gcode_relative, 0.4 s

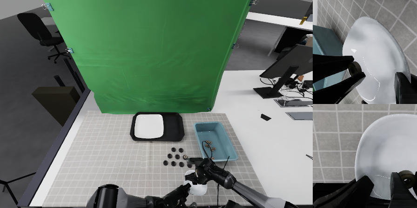R 137 -173 118, -1 0 -100, 0 -100 0, 20. L 106 -124 84, 40 -63 -66, -37 55 -75, 3. Camera -48 33 923, 69 1 -72, 0 -100 -2

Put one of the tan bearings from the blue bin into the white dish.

T1 G91 G1 X0.2 Y0.5 Z0.3 A0.0 B0.0 C0.0 S8.9
T2 G91 G1 X0.0 Y0.0 Z0.0 A0.0 B0.0 C0.0 S0.0
